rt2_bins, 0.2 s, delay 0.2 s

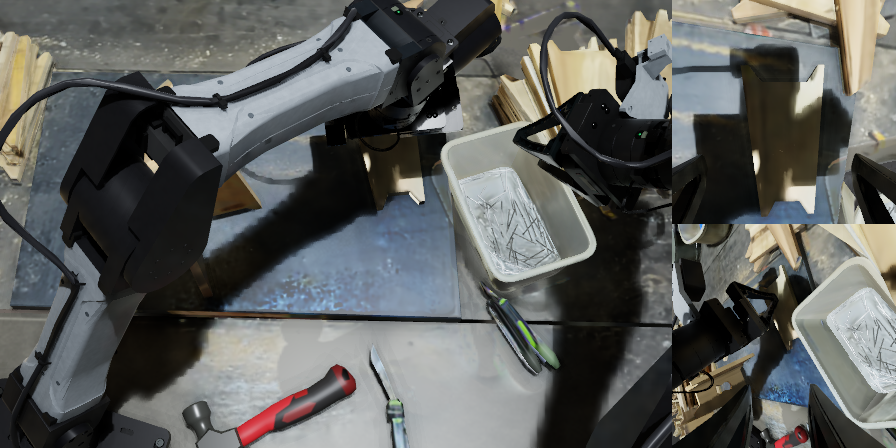R 372 -153 200, 26 65 -72, -5 -73 -68, 40. L 425 6 93, 32 11 -94, 40 -92 3, 98. Camera -12 -63 832, 37 11 -92, 28 -96 0

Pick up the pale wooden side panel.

0 128 128 128 128 128 128 151 128 128 127 129 128 129 0
